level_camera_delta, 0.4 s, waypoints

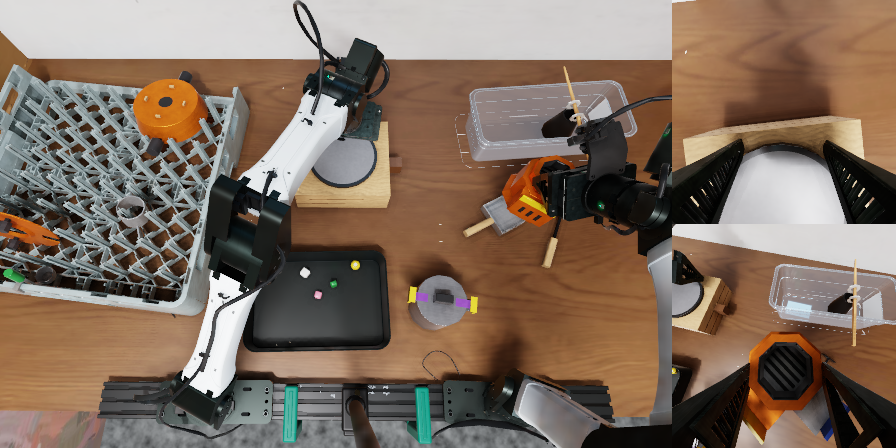R 352 575 278, -14 77 62, 98 0 22, 68. L 22 705 464, 7 91 41, 99 -1 -14, 79. Camera 789, 0 94 33, 100 0 0

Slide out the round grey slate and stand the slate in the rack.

R500500500500500500459 L499504498499500501501
